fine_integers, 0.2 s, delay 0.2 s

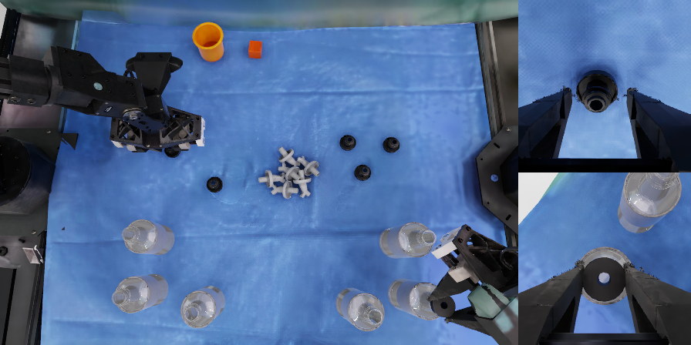R -198 -221 161, -36 43 -83, 78 63 -1, 26. L 71 199 24, 0 0 -100, 1 -100 0, 37. Camera -142 5 680, 24 4 -97, 1 -100 -4
-19753,-22146,16070,-11162,-23255,-3296,2603,7072,19885,2390,-31370,-182,-9,3745

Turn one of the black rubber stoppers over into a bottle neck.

-19658,-22250,15775,-11179,-23396,-3202,8,6971,20170,2208,-31328,-130,39,3820
